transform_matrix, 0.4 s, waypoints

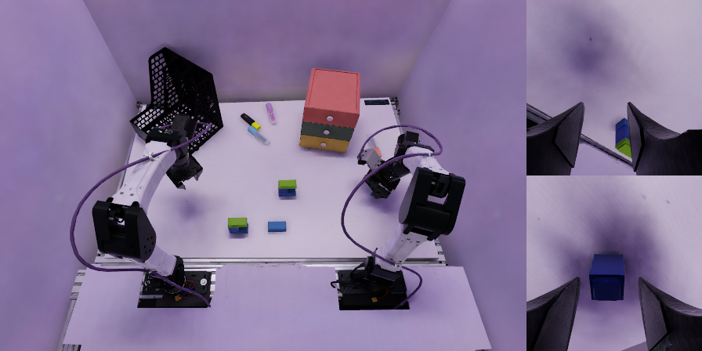R 306 -380 35, 19 27 -94, 80 -60 -1, 59. L 285 268 149, 23 22 -95, 67 -74 -1, 44. Camera -185 8 952, 52 2 -86, 0 -100 -2
right matrix: 0.567 0.801 0.192 0.306 0.752 -0.599 0.274 -0.380 0.335 -0.011 -0.942 0.035; gripper: 0.059
left matrix: 0.708 0.667 0.230 0.285 0.630 -0.745 0.221 0.268 0.319 -0.011 -0.948 0.149; gripper: 0.044

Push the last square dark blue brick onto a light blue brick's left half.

right matrix: 0.570 0.798 0.197 0.308 0.750 -0.603 0.273 -0.380 0.336 -0.008 -0.942 0.034; gripper: 0.055
left matrix: 0.709 0.667 0.229 0.285 0.630 -0.745 0.220 0.268 0.317 -0.012 -0.948 0.149
